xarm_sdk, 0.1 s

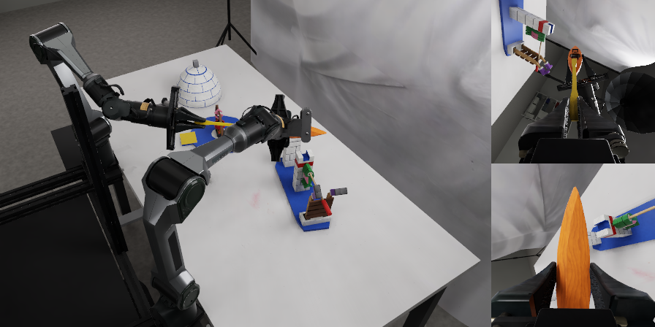R 414 -95 276, 62 45 -64, -39 -53 -75, 41. L 225 19 300, 79 -60 -10, 32 28 91, 11. Camera -127 -825 1009, 36 63 -69, 86 -50 0
right.set_servo_cartesian([413.9, -94.7, 275.8, -130.4, -9.0, -46.2])
right.set_gripper_position(347)
left.set_servo_cartesian([225.4, 19.2, 300.0, 96.2, 24.3, 55.5])
left.set_gripper_position(92)

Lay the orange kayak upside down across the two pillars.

right.set_servo_cartesian([413.9, -94.7, 275.9, -130.4, -9.0, -46.2])
right.set_gripper_position(250)
left.set_servo_cartesian([232.3, 12.7, 300.1, 96.0, 24.2, 55.7])
left.set_gripper_position(3)
